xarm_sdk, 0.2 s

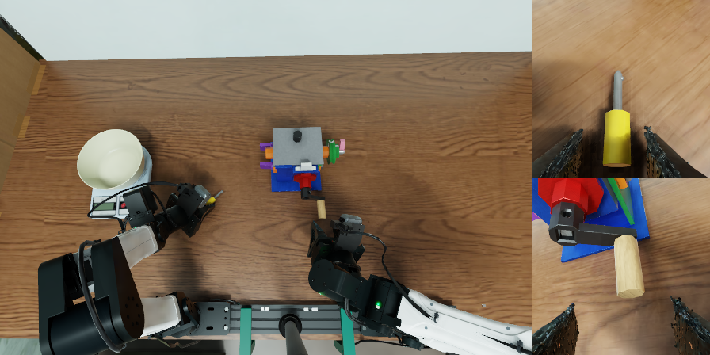R 200 -75 88, 83 18 -53, -1 -94 -33, 54. L 279 228 19, 54 -52 -66, -69 -73 1, 31. Camera 68 33 799, 34 4 -94, 0 -100 -4
right.set_servo_cartesian([199.7, -75.1, 87.8, -147.9, -51.4, -26.5])
right.set_gripper_position(499)
left.set_servo_cartesian([279.2, 228.0, 19.2, 179.2, -48.9, -42.9])
left.set_gripper_position(284)

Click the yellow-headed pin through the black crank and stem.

right.set_servo_cartesian([192.8, -76.1, 80.1, -148.8, -50.0, -24.3])
right.set_gripper_position(495)
left.set_servo_cartesian([279.2, 228.0, 19.2, 179.3, -48.9, -42.9])
left.set_gripper_position(278)
